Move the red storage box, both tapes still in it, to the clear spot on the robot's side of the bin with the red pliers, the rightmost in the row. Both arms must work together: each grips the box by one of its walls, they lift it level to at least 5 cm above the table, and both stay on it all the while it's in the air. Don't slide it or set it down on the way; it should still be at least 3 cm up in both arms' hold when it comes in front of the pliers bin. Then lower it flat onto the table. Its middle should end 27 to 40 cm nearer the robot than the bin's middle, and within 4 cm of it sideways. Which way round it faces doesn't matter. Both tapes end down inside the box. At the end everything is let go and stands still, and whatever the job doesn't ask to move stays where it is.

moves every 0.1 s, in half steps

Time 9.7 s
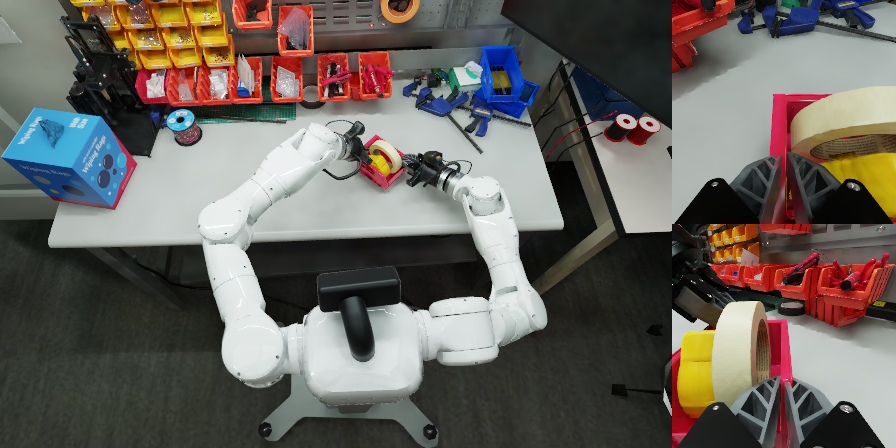C562 R544767447430526567569500572002e605753319 L519766454549572549571499430002e433707355

R498526499 L500522498e504494501
R498526499 L499522496e504492501
R497518497 L499514496
R500512498 L501508498
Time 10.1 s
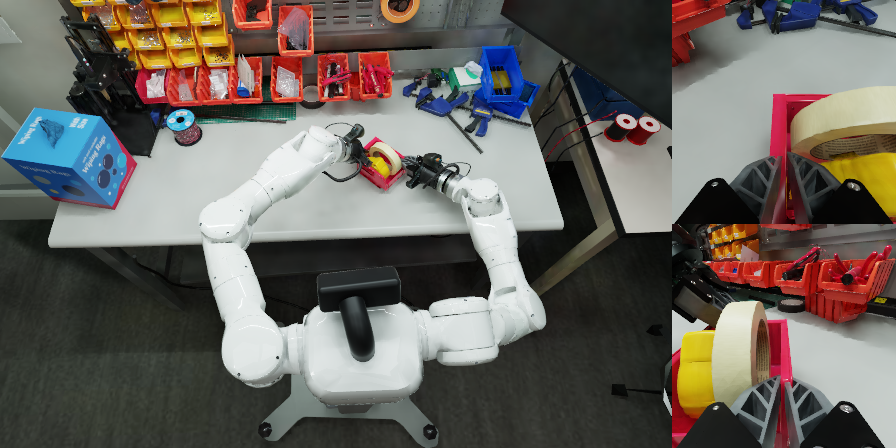C562 R544769447430526567569500572002e604754319 L519768454550572549571499430002e434706356

R500510498 L501506498
R498510499 L501506498
R497510497 L499506496
R497510497 L499506496
R498510499 L500506498
R500508498 L501506498
R500508498 L501506498
R500508498500500500514 L501504498498502500516
R500506498500500500513 L500504498498502500516
R498502499500500500509 L498502500500500500512
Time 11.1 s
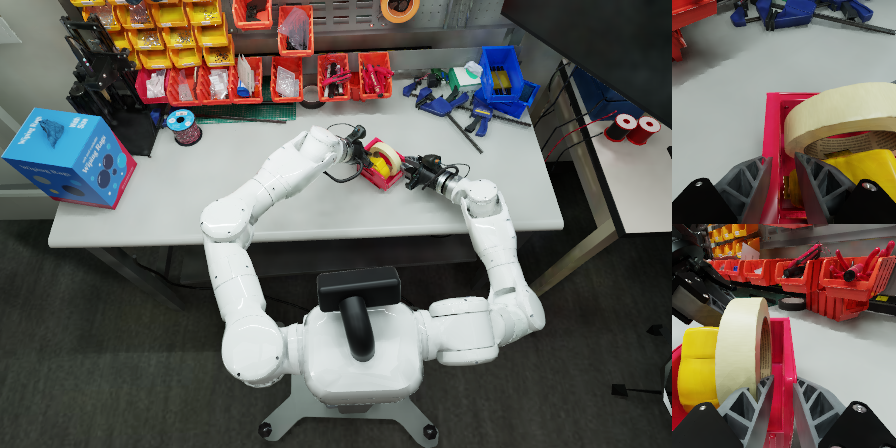C562 R544770446430526567569500572013e604754319 L520769453550572548570499429016e434706356

L493500504
L495500503
hold
hold
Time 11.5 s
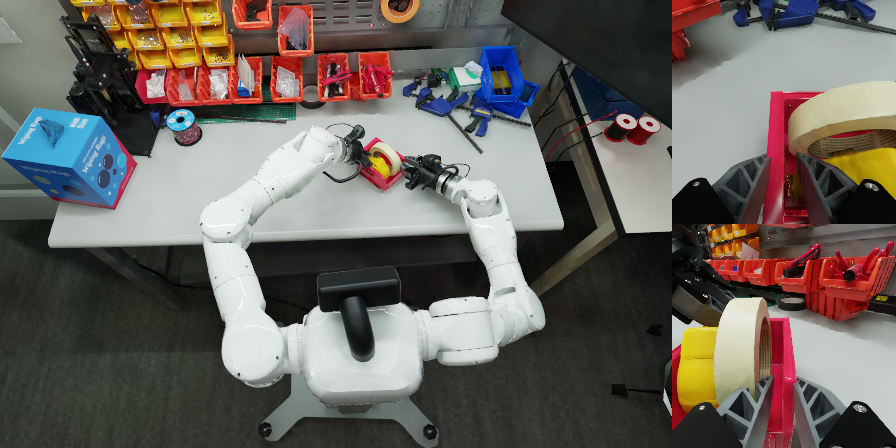C562 R544770446430526567569500572014e605754319 L519769453550572548570499429017e434706356

R512492491 L491484496
R524484480 L485470489
R538474470 L478450485
R539470466 L479446482
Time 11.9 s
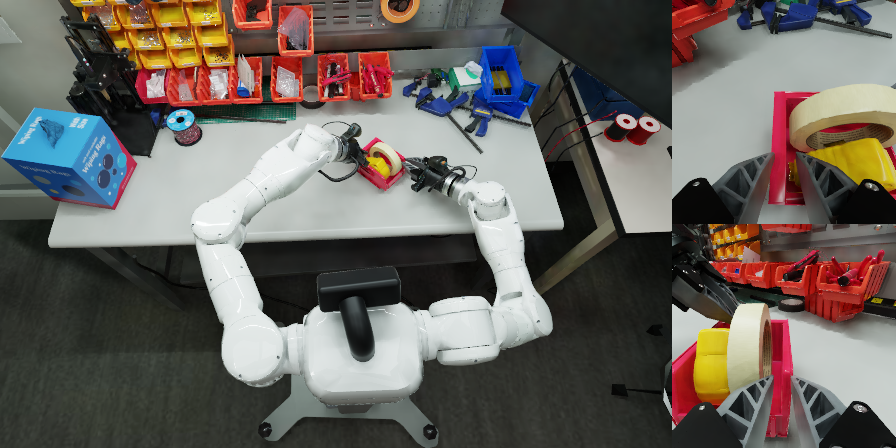C562 R548767442431526567569500572014e608752315 L516764451550572548570499429017e430704354

R536474471 L482450486
R535458475498500500514 L481442488500500500511
R540438476498500500514 L477430489500500500510e480454486
R526450488502500500509 L485448497502500500506e488462491
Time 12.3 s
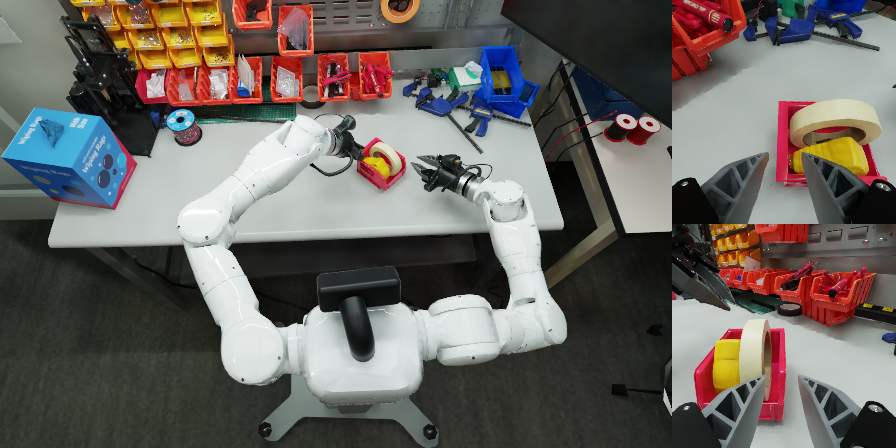C562 R555758438431527567569500572027e612748311 L512753449550572548571498429027e425699352

R509480496 L492480500
hold
hold
hold
hold
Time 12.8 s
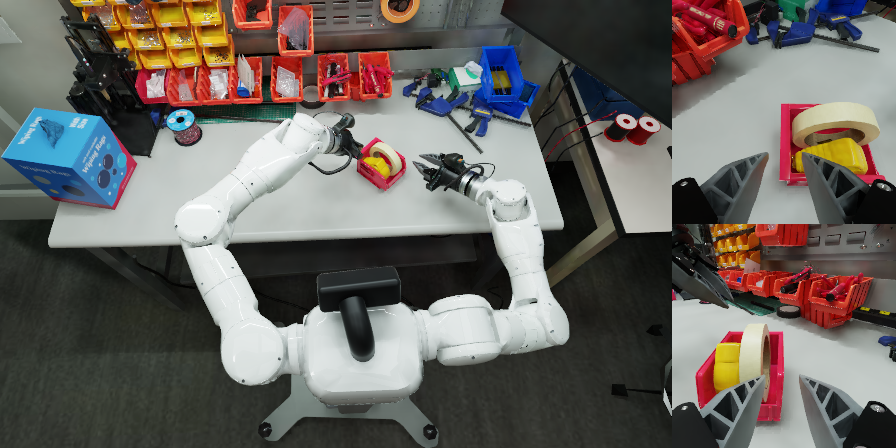C562 R556757437431527567569500572028e613748310 L511752448550572548571499429027e425697351

hold
hold
hold
hold
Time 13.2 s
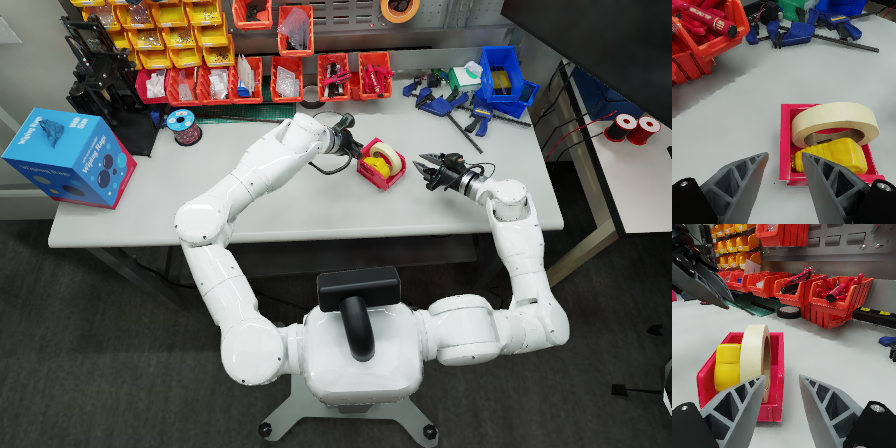C562 R556757437431526567569500572028e613747310 L511752448550572548571499429027e425697351

hold
hold
hold
hold
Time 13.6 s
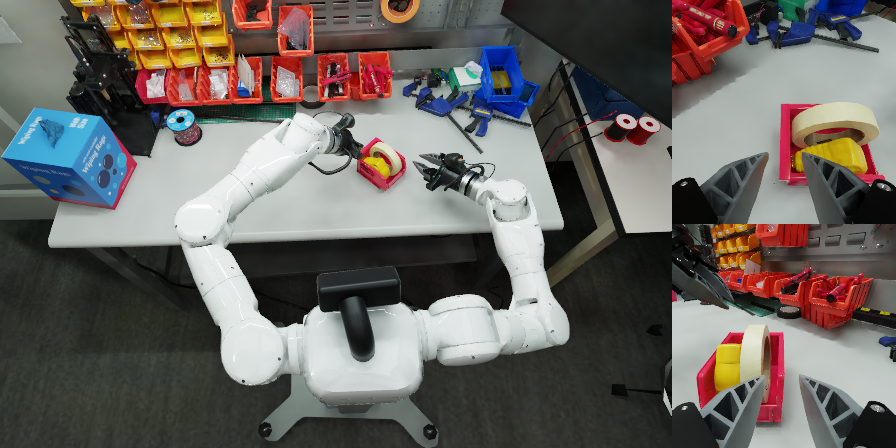C562 R556757437431526567569500572028e613747310 L511752448550572548571499429027e425697351

hold
hold
hold
hold
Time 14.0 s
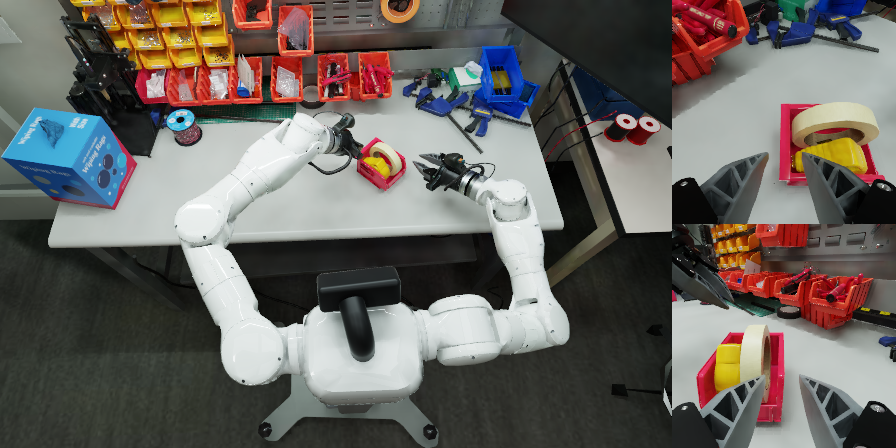C562 R556757437431526567569500572028e613747310 L511752448550572548571499429027e425697351

done
